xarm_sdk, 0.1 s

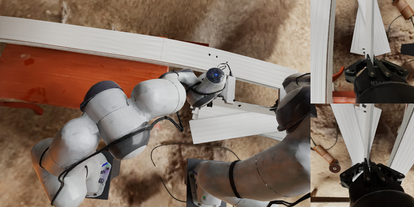R 380 -665 37, 9 10 -99, 99 -8 9, 9. L 410 -310 40, 7 -24 -97, -99 8 -9, 9. Camera 90 -23 948, 28 2 -96, 8 -100 0
right.set_servo_cartesian([380.3, -665.4, 36.6, 175.0, -6.4, 86.1])
right.set_gripper_position(83)
left.set_servo_cartesian([409.5, -310.5, 40.4, -174.8, -13.6, -95.7])
left.set_gripper_position(85)

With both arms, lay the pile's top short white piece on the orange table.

right.set_servo_cartesian([382.1, -667.4, 35.5, 175.1, -6.1, 86.3])
right.set_gripper_position(0)
left.set_servo_cartesian([409.6, -310.3, 40.2, -174.8, -13.5, -95.7])
left.set_gripper_position(1)
